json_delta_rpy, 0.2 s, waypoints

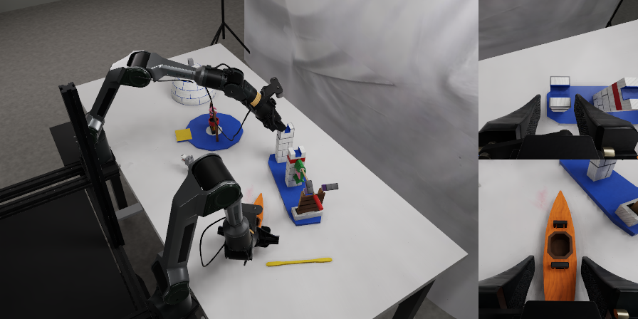R 279 -190 26, 50 56 -66, 74 -67 0, 60. L 508 24 169, 62 -20 -76, -29 -96 1, 43. Camera -127 -825 1009, 36 63 -69, 86 -50 0

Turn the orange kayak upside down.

{"right": {"position": {"x": 5.9, "y": 2.3, "z": 1.6}, "rotation": {"roll": 0.9, "pitch": -1.5, "yaw": -0.4}, "grip": 0.62}, "left": {"position": {"x": 0.0, "y": 0.0, "z": -0.1}}}
